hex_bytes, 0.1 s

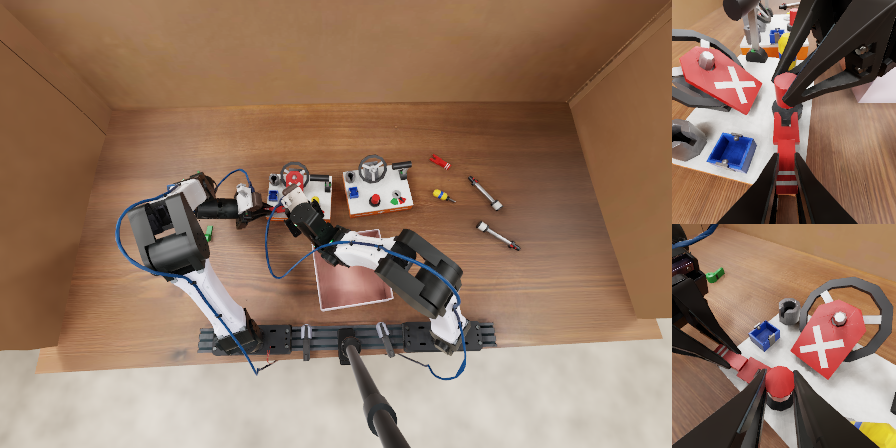R -124 819 324, -52 51 69, 79 -1 61, 23. L -192 841 317, 86 48 16, 18 1 -98, 13. Camera 899, 0 95 31, 100 0 0

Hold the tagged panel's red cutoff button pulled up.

800800800800800800FFF8067FE80C800800800FFF
